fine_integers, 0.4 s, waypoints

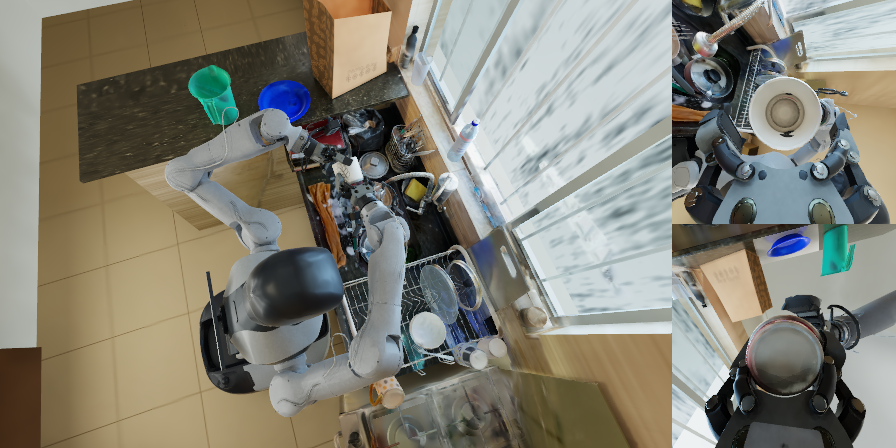R 319 314 456, -17 96 -23, -97 -12 19, 78. L 314 331 471, 73 -55 -39, 22 -36 91, 120. Camera 148 -138 1361, 9 32 -94, 96 -28 0
31921,31405,45593,-14180,14493,13229,7829,31436,33077,47140,18944,7670,6901,12005

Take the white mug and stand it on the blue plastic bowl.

31881,31423,45656,-14180,14496,13247,3785,31957,32717,46940,18981,7634,6892,7891
